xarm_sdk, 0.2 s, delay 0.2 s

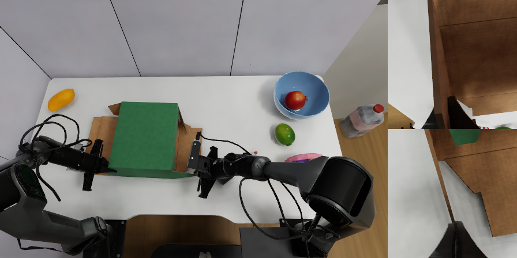R 189 13 65, 11 49 -86, 97 -25 -2, 0. L 200 298 87, -5 -59 -81, 100 -7 -2, 3. Camera 1 -3 862, 41 3 -91, 0 -100 -4
right.set_servo_cartesian([188.9, 12.8, 64.9, -178.7, -30.3, 75.0])
right.set_gripper_position(0)
left.set_servo_cartesian([200.0, 298.2, 87.0, -178.7, 36.3, 87.0])
left.set_gripper_position(22)

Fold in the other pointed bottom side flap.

right.set_servo_cartesian([188.4, 42.3, 46.2, -179.5, -29.7, 77.3])
left.set_gripper_position(0)
